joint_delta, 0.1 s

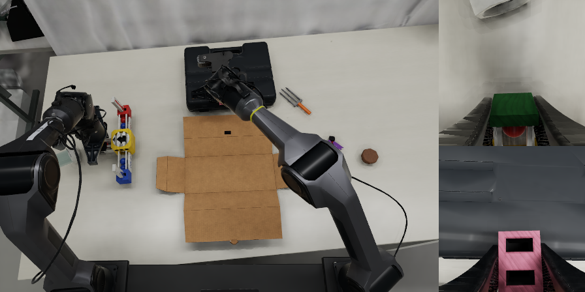R joints 34 138 -121 -21 57 39, 489 -2 106, 48 0 -88, 11 -99 6, 30. L joints 4 115 -70 7 50 -95, 357 341 50, -1 8 -100, 100 9 0, 32. Camera -2 1 868, 39 1 -92, -1 -100 -2

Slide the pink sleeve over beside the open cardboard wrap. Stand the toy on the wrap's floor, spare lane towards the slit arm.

R425405636627472201470 L417445507489527580468
